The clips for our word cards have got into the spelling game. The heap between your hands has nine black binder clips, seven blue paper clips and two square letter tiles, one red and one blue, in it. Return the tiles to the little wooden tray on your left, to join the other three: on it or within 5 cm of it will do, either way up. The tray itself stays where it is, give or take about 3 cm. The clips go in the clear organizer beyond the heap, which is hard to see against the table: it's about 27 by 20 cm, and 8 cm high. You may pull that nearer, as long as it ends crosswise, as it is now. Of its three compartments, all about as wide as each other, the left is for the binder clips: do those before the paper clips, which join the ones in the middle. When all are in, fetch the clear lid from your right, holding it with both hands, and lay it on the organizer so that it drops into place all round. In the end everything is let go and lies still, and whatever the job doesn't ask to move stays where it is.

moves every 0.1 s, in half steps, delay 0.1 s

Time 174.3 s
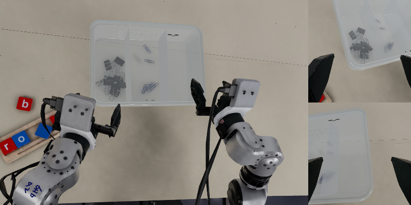C574 R566641274488557581598519502082e589639210 L505640261535559573594476474082e478623193

R497502499
hold
hold
hold
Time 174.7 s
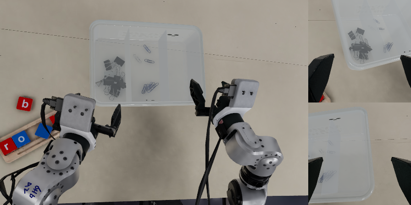C574 R566641273487557581598519502082e589639210 L505640261535558573594476474082e478623193

hold
hold
hold
hold
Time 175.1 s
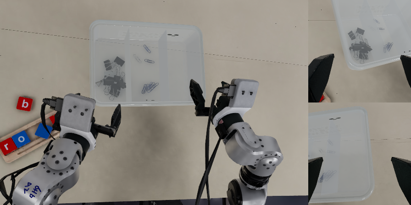C574 R566641273487557581598519502082e589639210 L505640261535558573594476474082e478623193

hold
hold
hold
hold
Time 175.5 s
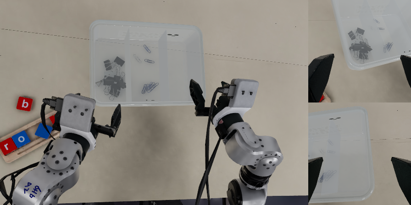C574 R566641273487557581598519502082e589639210 L505640261535558573594476474082e478623193

hold
hold
hold
hold
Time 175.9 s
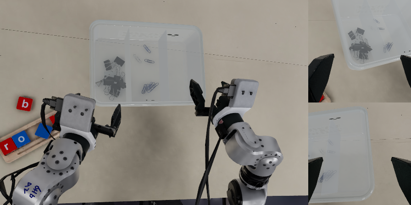C574 R566641273487557581598519502082e589639210 L505640261535558573594476474082e478623193

done
